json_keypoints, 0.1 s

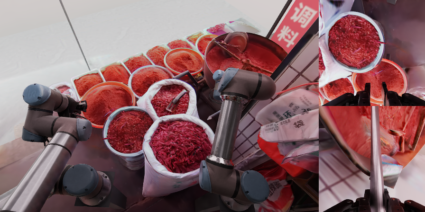R 680 -609 289, -9 -89 -45, 46 -44 77, 25. L 329 435 526, 38 -9 -92, -29 94 -21, 22. Camera -133 48 1297, 55 0 -84, 3 -100 3
{"right": {"points": [690.1, -502.6, 343.1, 669.4, -599.2, 271.4, 690.2, -618.9, 306.0]}, "left": {"points": [283.5, 445.6, 636.6, 322.7, 454.4, 521.6, 334.6, 415.6, 530.2]}}

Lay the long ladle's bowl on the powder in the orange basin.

{"right": {"points": [700.0, -500.0, 376.0, 685.7, -601.2, 312.3, 695.1, -610.1, 327.5]}, "left": {"points": [283.3, 445.7, 636.4, 322.8, 454.1, 521.6, 334.5, 415.8, 530.1]}}
